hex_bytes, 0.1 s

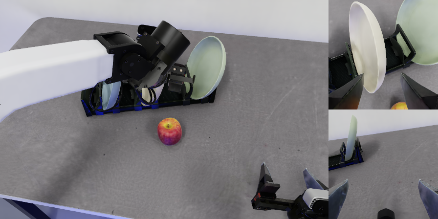R 247 482 227, 1 19 98, 98 19 -5, 88. L -10 432 456, 12 71 69, 98 5 -22, 46. Camera 615, 0 78 63, 100 0 0

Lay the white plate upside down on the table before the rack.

8008008008008008000008017FD8188008037F87DC
